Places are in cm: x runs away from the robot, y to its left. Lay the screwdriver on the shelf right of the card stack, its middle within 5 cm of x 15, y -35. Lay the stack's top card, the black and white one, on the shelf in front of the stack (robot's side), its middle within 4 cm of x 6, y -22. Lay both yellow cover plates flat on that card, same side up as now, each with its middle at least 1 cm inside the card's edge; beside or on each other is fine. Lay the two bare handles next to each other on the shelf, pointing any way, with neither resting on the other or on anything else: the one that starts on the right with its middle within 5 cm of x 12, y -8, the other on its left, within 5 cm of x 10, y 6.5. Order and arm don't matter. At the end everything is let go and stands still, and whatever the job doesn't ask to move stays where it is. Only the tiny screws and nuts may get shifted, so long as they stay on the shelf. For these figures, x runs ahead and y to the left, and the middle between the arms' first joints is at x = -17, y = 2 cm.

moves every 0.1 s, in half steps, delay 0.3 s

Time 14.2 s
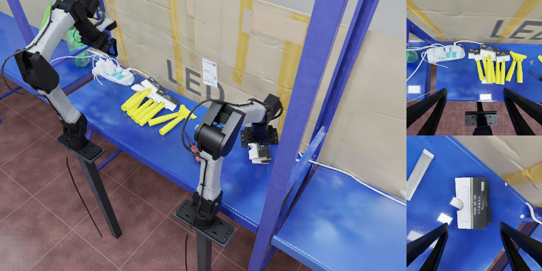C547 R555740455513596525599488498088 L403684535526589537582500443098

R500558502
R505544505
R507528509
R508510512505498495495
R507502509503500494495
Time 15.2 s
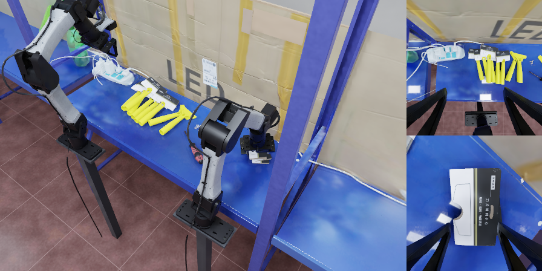C547 R554751455513596525599487498078 L403684535526589537582500443098

R500502498500500500490
R500502498500500500490
R498502498500500500495
R500484498500500500495
R500464498500500500495
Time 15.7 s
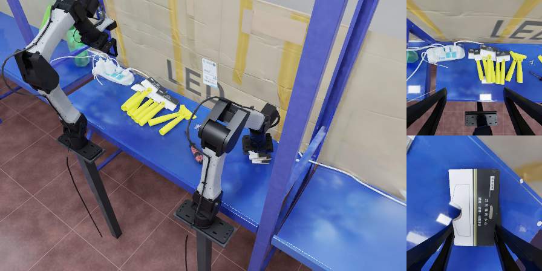C547 R555751455513596525599487498066 L403684535526589537582500443098

R500434498500500500505
R500406500
R504400503505500495500
R500410498507500495500
R497464493502500498500
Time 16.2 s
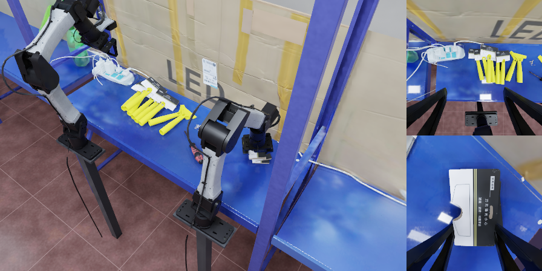C547 R554749454512596523599488498066 L403684535526589537582500443098

R497506493498500502500
R498512498
R500510498
R500504500
hold
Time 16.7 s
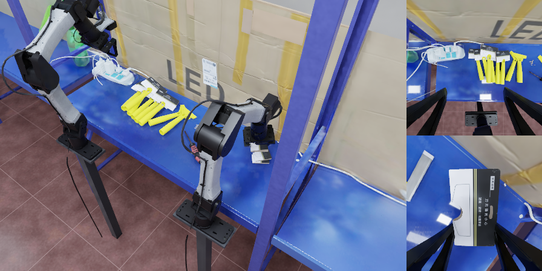C547 R555740455514596525599487497066 L403684535526589537582500443098

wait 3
R486498489
R471498481
R431494454500500502500
R401480437504500501500
R379472425506502501500
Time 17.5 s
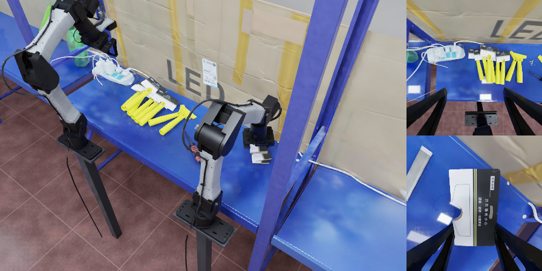C547 R553743454513596524599488498066 L403684535526589537582500443098

R372474418506504503500
R385484424501506504500
R399494426499508506500
R432522446497510506500
R456548458497510506500
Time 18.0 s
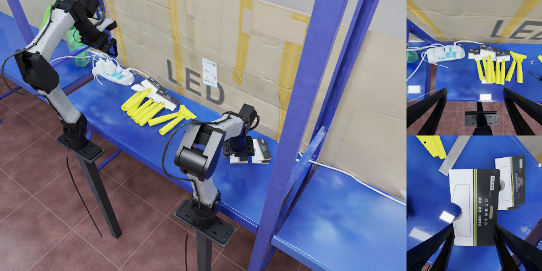C547 R531741441511596526599489500066 L403684535526589537582500443098

R482562475497510504500
R497558495502508500500
R506538513507504497500
R507524519509502495500
R507508519509502495500
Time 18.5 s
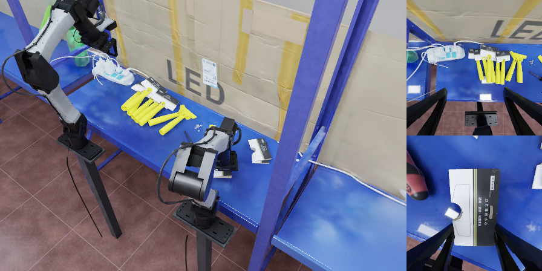C547 R518749430507597522600494498066 L403684535526589537582500443098

R506500513507500497500
R505500509
R503500505
R502500502
R504500503
